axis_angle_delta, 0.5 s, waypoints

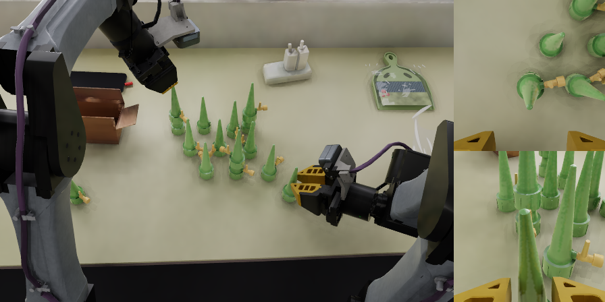R 268 -141 67, 47 85 -24, 87 -49 -1, 17. L 429 106 167, 18 -34 -92, -86 -51 2, 34. Camera -118 3 705, 58 -2 -81, 0 -100 2

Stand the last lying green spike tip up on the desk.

right position: 0.1 0.0 0.1; rotation: -0.58 0.66 0.47 0.2; gripper: 0.0
left position: 0.0 0.1 0.2; rotation: 0.85 -0.52 0.11 0.3
